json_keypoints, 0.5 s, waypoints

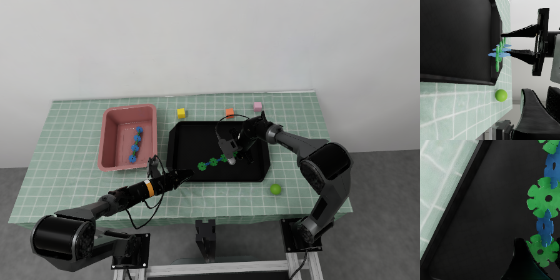R 303 -102 84, 8 20 -98, 91 37 15, 32. L 203 80 154, 40 -86 -31, -1 -34 94, 17. Camera -111 20 932, 49 -3 -87, -8 -100 -1
{"right": {"points": [292.9, -125.1, 201.2, 279.0, -111.2, 80.0, 326.3, -91.9, 87.8]}, "left": {"points": [154.3, 183.6, 190.7, 202.5, 73.9, 171.4, 202.9, 86.4, 136.7]}}

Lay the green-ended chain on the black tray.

{"right": {"points": [315.1, -95.0, 179.7, 317.8, -94.9, 58.0, 355.1, -78.9, 65.8]}, "left": {"points": [152.7, 183.5, 191.0, 200.0, 73.1, 172.7, 200.1, 85.4, 137.4]}}
